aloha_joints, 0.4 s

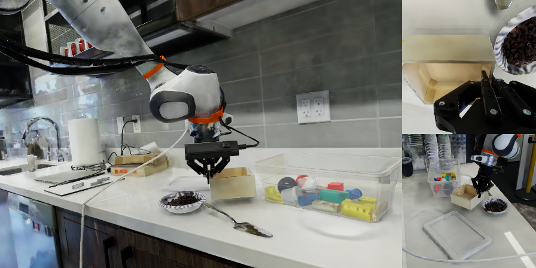R joints 6 22 -14 -119 52 150 -86, 648 -48 73, 35 27 -90, -60 80 1, 6. Camera 16 -514 266, 79 61 -6, 60 -79 -9
[0.113, 0.377, -0.240, -2.081, 0.902, 2.626, -1.509, 0.06]

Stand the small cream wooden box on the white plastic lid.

[0.225, 0.471, -0.245, -1.914, 0.812, 2.642, -1.256, 0.00]
